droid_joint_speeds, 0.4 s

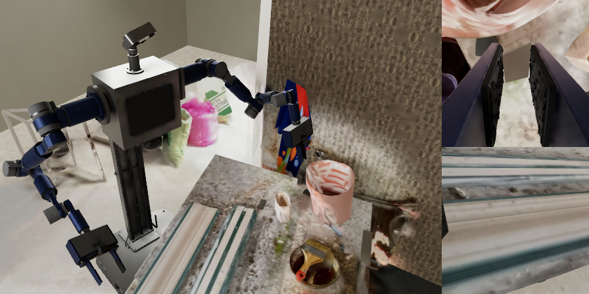R joints -138 72 108 -128 32 18 -23, 437 -396 169, 91 0 -42, 12 -96 25, 86. L joints -101 -50 97 -117 -36 103 -23, 491 556 244, 27 7 -96, 5 -100 -6, 15. Torso joints 675. Base. Head 25 50. Camera 1332 -677 1290, -62 54 -56, 66 75 0

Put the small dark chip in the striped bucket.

[0.00, 0.00, 0.00, 0.00, 0.00, 0.00, 0.00, 0.00, -0.35, -0.09, 0.18, 0.46, 0.11, -0.12, -0.04, 0.87, 0.000, 0.000, 0.000, 0.000, 0.00, 0.00]
